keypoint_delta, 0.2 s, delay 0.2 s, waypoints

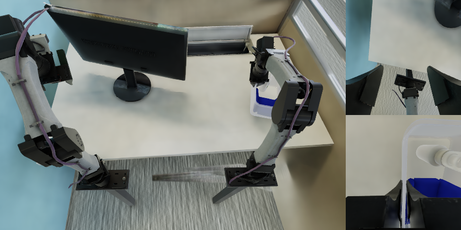R 404 735 608, 24 88 40, 96 -16 -22, 6. L -394 543 440, -15 86 48, 96 0 29, 87. Camera 870, 1 86 51, 100 -2 0

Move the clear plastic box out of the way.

R553491455500496508488500512 L458500470464500512484500468
